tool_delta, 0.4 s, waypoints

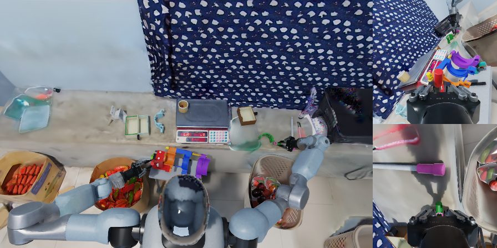R 602 1307 645, -31 86 41, -28 33 -90, 16. L -190 1182 473, 77 26 58, 31 64 -70, 23. Camera 1334, 0 85 52, 100 0 0

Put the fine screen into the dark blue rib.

R483491473500500498484 L500500500500500500499
